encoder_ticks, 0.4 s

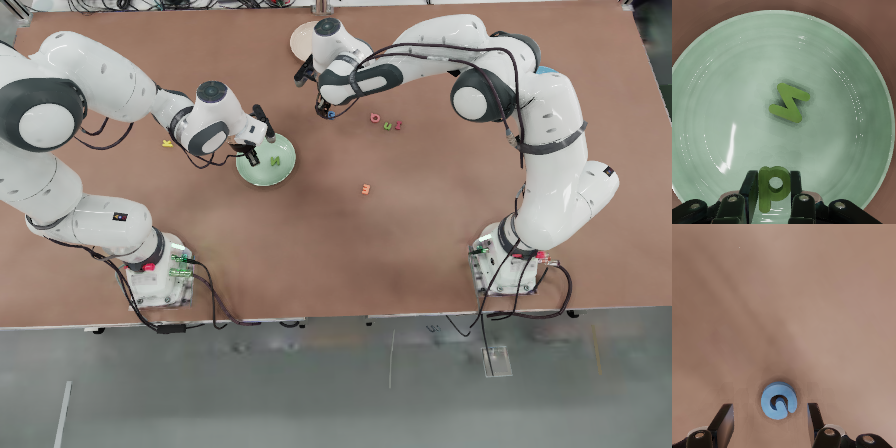R joints 35 46 13 -85 -13 131 -4, 490 -9 43, 0 -1 -100, 85 -52 0, 55. L joints -9 5 -33 -157 5 166 17, 298 242 59, 5 -9 -99, -90 -44 -1, 23. Camera -279 -1 1122, 31 -1 -95, -3 -100 0
2451,2572,2196,1077,1896,3536,1998,55,1946,2105,1670,262,2107,3936,2245,23

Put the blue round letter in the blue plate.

2451,2579,2198,1081,1895,3539,1998,55,1943,2116,1677,266,2122,3939,2234,0
